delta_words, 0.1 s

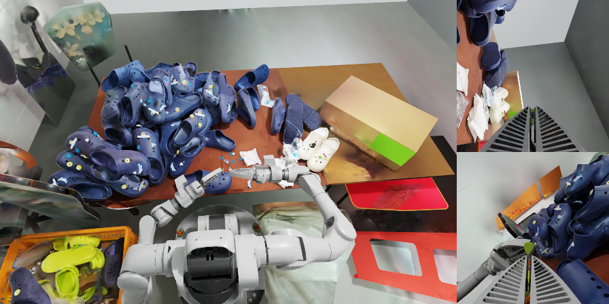R 14 1056 572, -100 1 4, 4 58 82, 4. L -50 1046 576, 78 -11 61, 0 -98 -18, 5. Camera 1298, 0 84 55, 100 1 0

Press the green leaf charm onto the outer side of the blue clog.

R left 1 up 3 away 1 tipaway 0 open 1 L up 1 tipaway 0 close 4
